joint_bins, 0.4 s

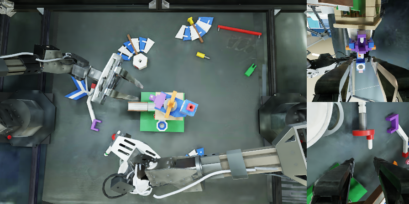R joints 13 29 -8 -25 48 -32, -63 91 80, 21 44 -87, 45 74 49, 28. L joints 38 12 48 63 -74 153, 79 51 169, -37 -93 -3, 93 -37 0, 28. Camera 2 -4 694, 9 2 -100, 1 -100 -2

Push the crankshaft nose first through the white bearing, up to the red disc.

127 132 123 129 130 123 116 128 128 128 128 128 128 120
